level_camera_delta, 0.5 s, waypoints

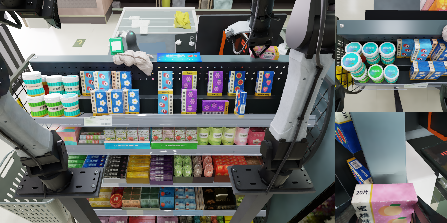R 304 364 669, 22 96 18, 11 -21 97, 51. L -331 226 547, -1 87 50, 100 1 1, 98. Camera 551, 0 70 71, 100 0 0

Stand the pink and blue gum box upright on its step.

R516505448555580547494 L500500500
